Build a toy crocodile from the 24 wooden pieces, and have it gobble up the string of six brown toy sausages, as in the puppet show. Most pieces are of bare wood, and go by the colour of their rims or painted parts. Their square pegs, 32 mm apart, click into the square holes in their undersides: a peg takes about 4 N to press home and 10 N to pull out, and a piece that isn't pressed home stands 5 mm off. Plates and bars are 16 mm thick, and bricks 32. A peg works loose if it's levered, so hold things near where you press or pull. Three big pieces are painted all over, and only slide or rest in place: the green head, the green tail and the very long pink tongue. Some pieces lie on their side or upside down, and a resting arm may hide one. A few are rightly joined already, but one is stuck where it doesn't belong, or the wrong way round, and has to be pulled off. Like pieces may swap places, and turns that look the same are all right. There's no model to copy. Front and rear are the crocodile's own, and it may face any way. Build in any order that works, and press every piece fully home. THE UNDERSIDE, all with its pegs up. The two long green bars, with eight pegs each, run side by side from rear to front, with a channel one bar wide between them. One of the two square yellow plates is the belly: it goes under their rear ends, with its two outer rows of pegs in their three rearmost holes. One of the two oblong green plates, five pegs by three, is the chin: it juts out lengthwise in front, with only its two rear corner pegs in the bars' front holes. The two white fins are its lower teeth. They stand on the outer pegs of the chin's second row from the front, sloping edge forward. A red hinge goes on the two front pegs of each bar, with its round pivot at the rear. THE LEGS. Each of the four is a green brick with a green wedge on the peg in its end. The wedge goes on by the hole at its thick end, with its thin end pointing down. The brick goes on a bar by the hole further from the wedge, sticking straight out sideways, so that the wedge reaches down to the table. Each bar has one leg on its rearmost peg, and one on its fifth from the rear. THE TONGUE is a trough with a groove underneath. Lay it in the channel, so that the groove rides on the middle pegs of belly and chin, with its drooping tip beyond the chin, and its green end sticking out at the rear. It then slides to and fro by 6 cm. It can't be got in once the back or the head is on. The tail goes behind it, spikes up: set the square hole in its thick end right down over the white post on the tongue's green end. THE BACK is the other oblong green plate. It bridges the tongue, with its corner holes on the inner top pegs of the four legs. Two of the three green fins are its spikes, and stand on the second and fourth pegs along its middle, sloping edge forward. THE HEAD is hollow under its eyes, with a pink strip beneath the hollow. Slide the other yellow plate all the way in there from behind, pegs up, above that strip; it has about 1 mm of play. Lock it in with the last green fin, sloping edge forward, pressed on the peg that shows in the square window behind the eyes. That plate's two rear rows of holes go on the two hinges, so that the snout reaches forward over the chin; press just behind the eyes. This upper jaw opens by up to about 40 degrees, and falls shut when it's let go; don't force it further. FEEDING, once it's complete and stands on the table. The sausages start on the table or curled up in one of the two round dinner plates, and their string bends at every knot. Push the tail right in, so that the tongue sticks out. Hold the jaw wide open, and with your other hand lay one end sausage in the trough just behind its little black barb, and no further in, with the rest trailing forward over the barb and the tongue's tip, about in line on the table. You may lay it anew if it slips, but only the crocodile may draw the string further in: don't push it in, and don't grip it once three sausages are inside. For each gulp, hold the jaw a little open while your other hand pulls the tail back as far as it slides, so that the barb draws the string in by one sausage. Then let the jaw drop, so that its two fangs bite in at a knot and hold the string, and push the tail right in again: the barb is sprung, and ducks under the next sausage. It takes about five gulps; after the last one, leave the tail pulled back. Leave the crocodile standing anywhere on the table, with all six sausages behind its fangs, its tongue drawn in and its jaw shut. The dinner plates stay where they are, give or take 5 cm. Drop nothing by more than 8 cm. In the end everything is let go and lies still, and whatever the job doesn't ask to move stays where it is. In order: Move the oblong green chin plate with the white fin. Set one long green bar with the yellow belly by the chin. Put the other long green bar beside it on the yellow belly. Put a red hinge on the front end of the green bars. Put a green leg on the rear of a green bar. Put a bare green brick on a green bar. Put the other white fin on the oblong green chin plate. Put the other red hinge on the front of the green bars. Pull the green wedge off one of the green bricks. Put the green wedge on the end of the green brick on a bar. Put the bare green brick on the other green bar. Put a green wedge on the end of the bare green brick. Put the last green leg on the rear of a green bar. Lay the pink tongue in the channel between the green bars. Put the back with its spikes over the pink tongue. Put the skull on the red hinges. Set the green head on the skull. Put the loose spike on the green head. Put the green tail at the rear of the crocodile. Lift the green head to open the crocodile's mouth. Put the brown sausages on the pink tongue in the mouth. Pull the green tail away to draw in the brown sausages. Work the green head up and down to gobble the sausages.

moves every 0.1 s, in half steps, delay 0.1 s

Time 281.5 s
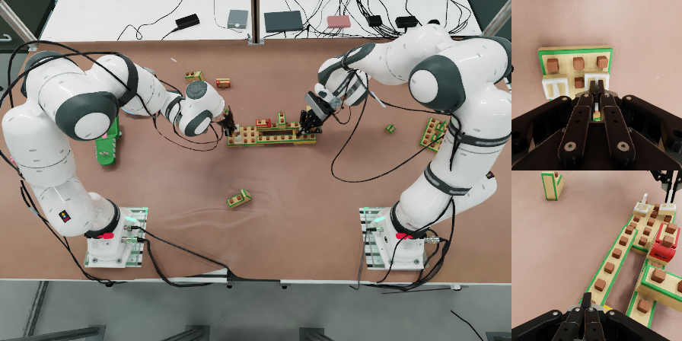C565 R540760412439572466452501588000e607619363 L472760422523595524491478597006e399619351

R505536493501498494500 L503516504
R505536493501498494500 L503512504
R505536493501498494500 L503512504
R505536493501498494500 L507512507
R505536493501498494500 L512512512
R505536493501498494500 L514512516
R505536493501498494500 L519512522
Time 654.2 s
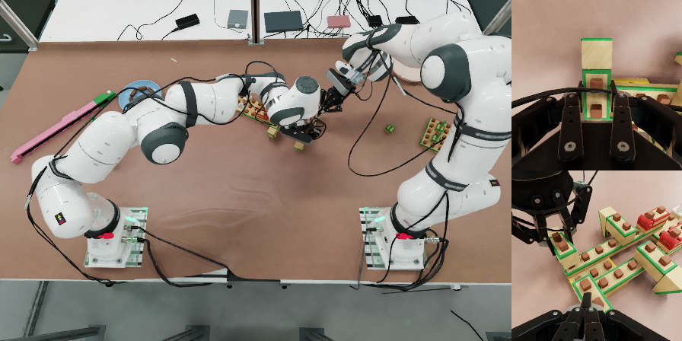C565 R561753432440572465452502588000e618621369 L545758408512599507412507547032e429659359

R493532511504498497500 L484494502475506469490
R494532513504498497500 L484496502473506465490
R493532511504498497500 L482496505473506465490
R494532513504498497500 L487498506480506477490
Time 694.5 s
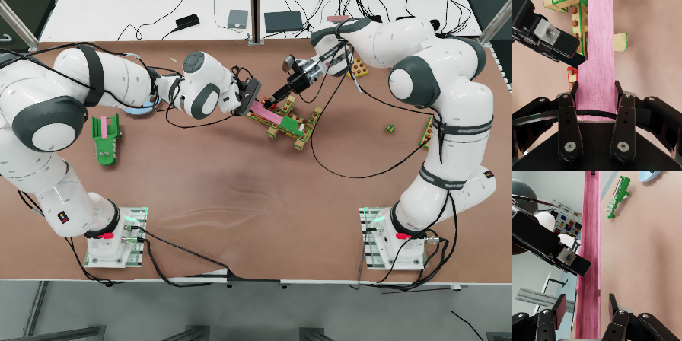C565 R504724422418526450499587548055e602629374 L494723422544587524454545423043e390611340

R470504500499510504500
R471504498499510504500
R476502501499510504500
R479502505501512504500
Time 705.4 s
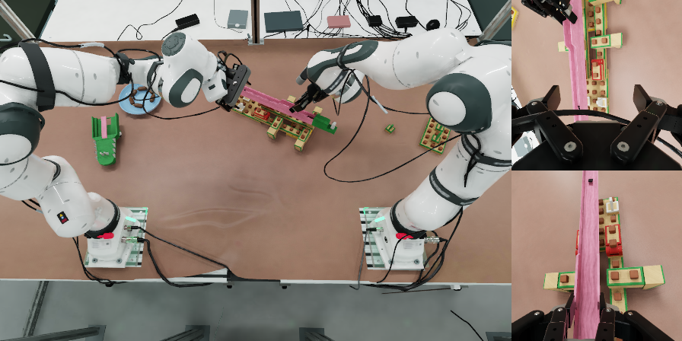C565 R533741432445583508548524584031e607611347 L487704418544587524454545424088e376605330

R499498504
R499498504
R497512505
R496526503
R496534503
R496536503
R495532505
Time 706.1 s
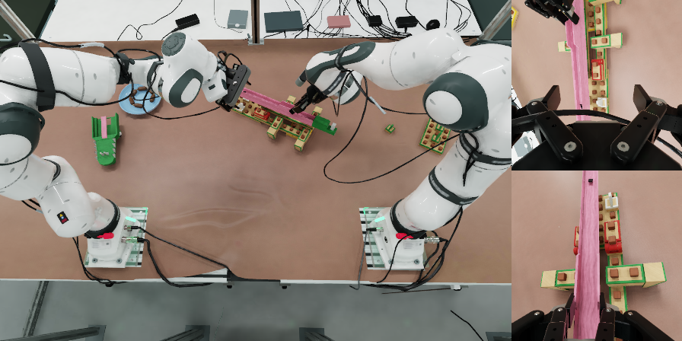C565 R534745432446584507549524584031e605612349 L487704418544587524454545424088e376605330

R495526507
R495516507
R495506507
R495500505
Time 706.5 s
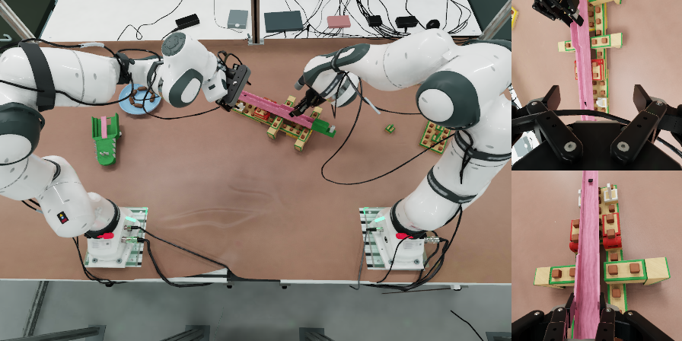C565 R534748432446584507549524584031e604613351 L487704418544587524454545424088e376605330

R495496505503500506490
R495504505503500506490
R497512505
R499520504
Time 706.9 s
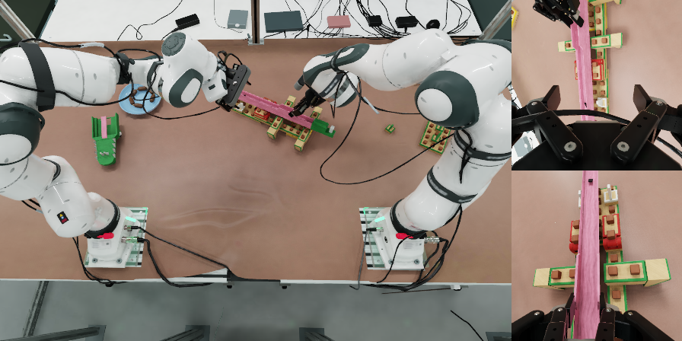C565 R533749432446584507548524584031e603613352 L487704418544587524454545424088e376605330

R499524506
R501520510
R502514514
R506510515
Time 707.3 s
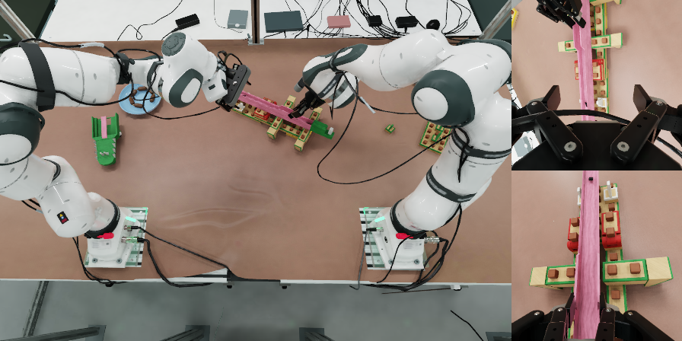C565 R533751433445583507548524584031e603614353 L487704418544587524454545424088e376605330

R506510515
R508510515
R508508517
R510506517
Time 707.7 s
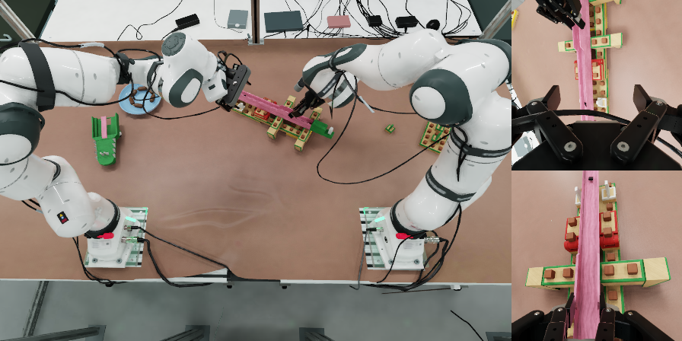C565 R533752433445583507548524584031e602615354 L487704418544587524454545424088e376605330

R510506517
R508508513506502499490
R508508511514502496490
R507510509519502493490
R507512505523502489490
R508512501524502486490
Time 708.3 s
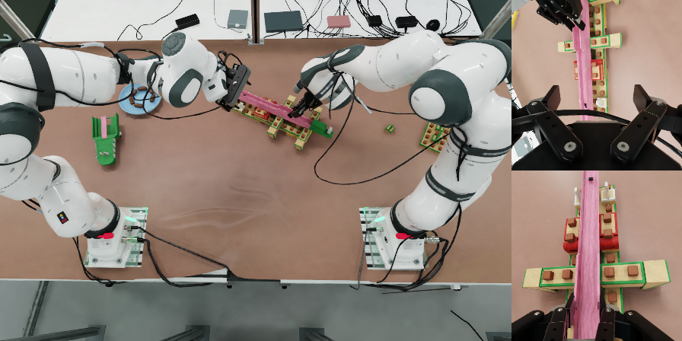C565 R533752434447584513548517586031e601615354 L487704418544587524454545424088e376605330

R510510499524502486490
R510516497521502489490
R509520495519502489490
R509524495517502490490
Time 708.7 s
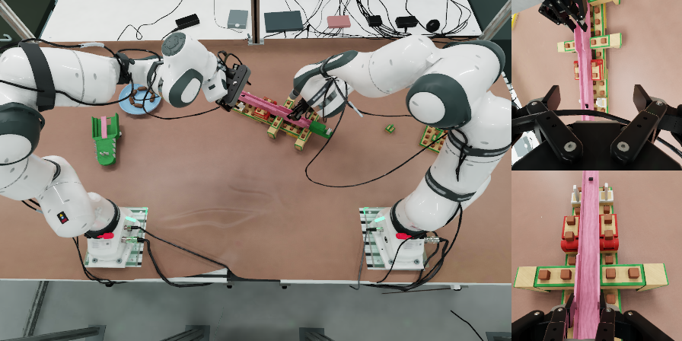C565 R532754433452585522549505587031e599616353 L487704418544587524454545424088e376605330

R507526495515502490490
R502528498511500494490
R498528500506500497490
R498528500
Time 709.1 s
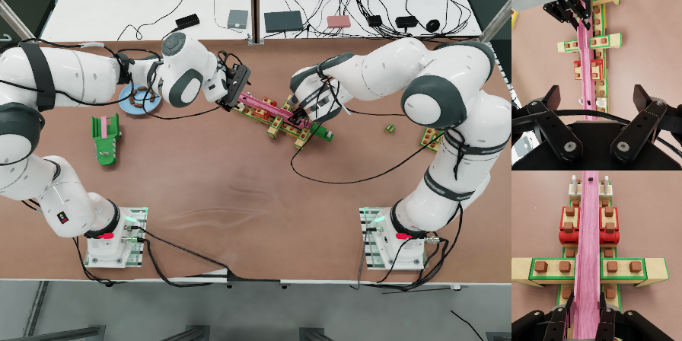C565 R533757432455585528549498587031e596618355 L487704418544587524454545424088e376605330

R498526500
R498524500498502500490
R498522500
R498516500
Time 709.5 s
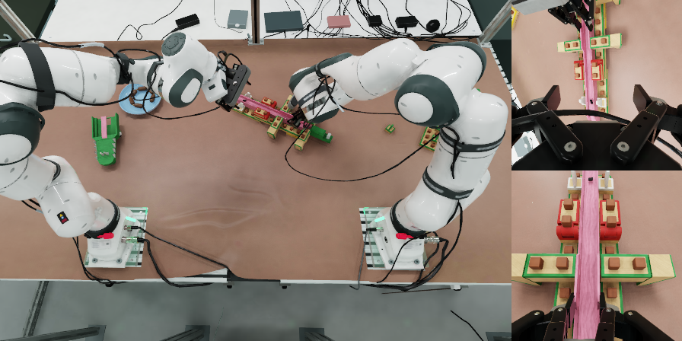C565 R533761432456585527550498587031e595619357 L487704418544587524454545424088e376605330

R500512498
R500508498
R500504498
hold
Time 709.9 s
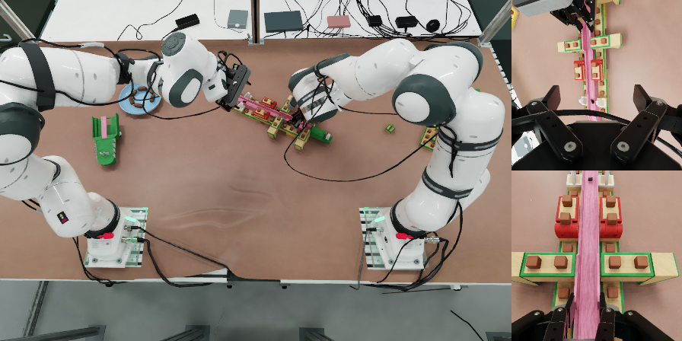C565 R533762432456586527550498587031e594620357 L487704418544587524454545424088e376605330

hold
hold
hold
hold
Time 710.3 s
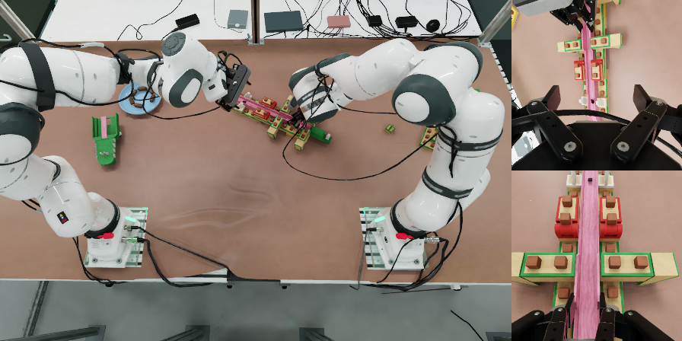C565 R533762432456585527550498587031e594620357 L487704418544587524454545424088e376605330

hold
hold
hold
hold
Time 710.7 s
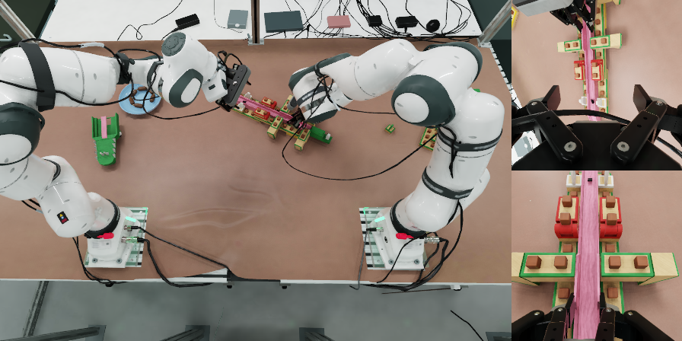C565 R533762432456585528550498587031e594620357 L487704418544587524454545424088e376605330

hold
R500500500500500500514
R500498500500500500509
R506488497500500500509
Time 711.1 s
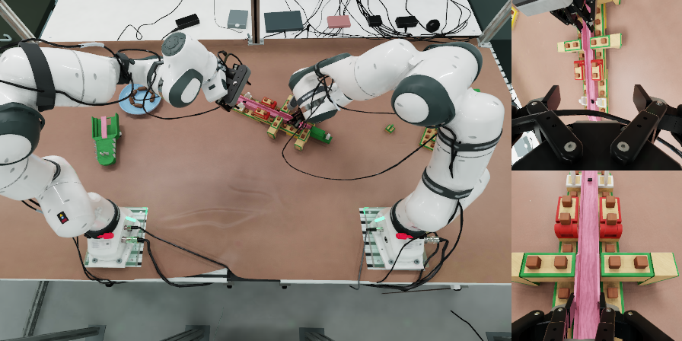C565 R533762432456585528550498586037e594620357 L487704418544587524454545424088e376605330

R509480495
R517464490
R524448484
R533416479500498500540
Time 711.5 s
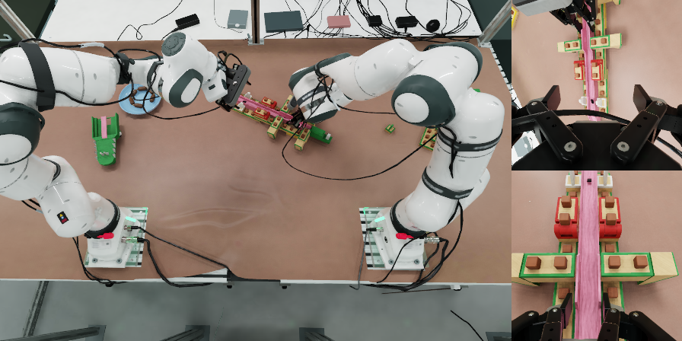C565 R533761433456585528551499586040e595619356 L487704418544587524454545424088e376605330

R539388474500498500540
R535402473500498500540
R528426472500496500534
R524458472500494500521
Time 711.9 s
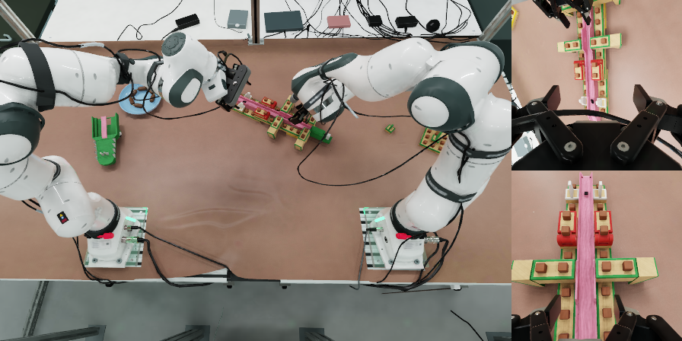C565 R535749432456585529552498585079e599614350 L487704418544587524454545424088e376605330

R519480479500494498509
R516490486
R512490488
R509486491
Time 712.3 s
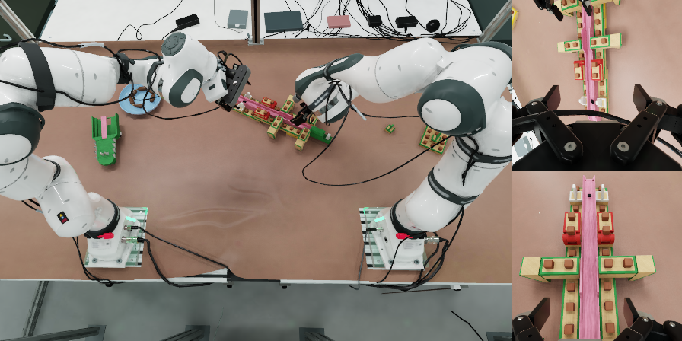C565 R537749430456585528551499586088e602612347 L487704418544587524454545424088e376605330

R507484495
R504486497
R502490500
hold
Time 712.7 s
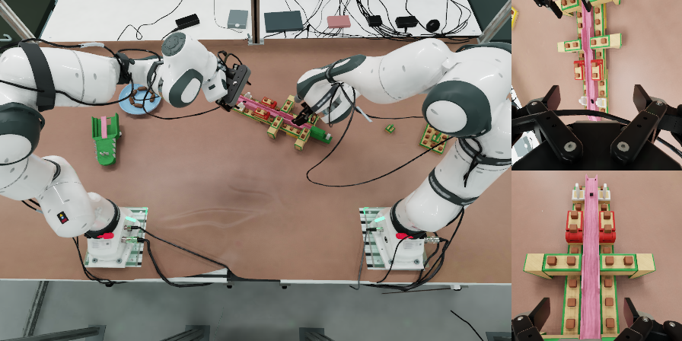C565 R538747429456585527550498587088e603611346 L487704418544587524454545424088e376605330

hold
R496504501
R496506501
R496504501
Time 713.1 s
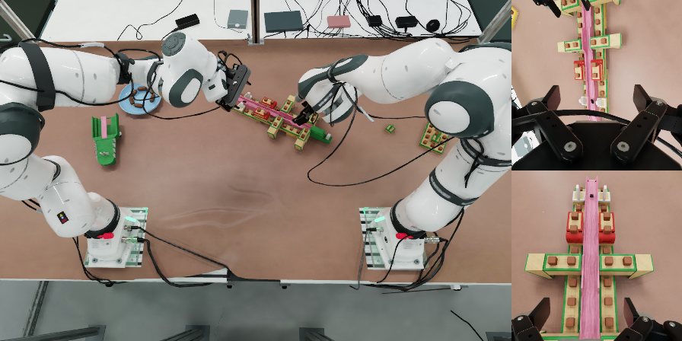C565 R538746429455585527550498587088e604611345 L487704418544587524454545424088e376605330

R498504502
R501504504
R501504504
R501504504
R498504502
R498504502
R498504502
R498504502
R499504504
R499504504
R499504504
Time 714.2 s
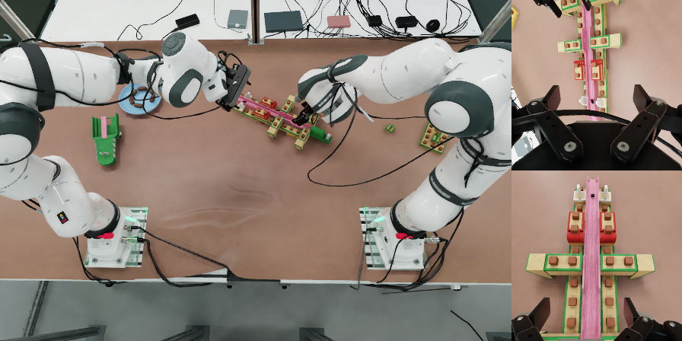C565 R538747429455585527550498587088e604611345 L487704418544587524454545424088e376605330

R499502504
R499500504
R499498504
R499498504
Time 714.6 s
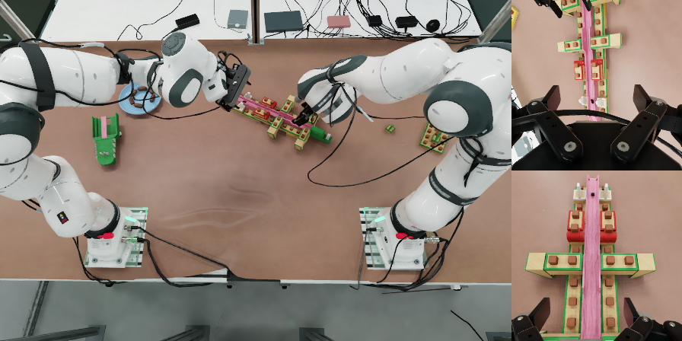C565 R538747429455585527550499587088e603611345 L487704418544587524454545424088e376605330

hold
hold
hold
hold
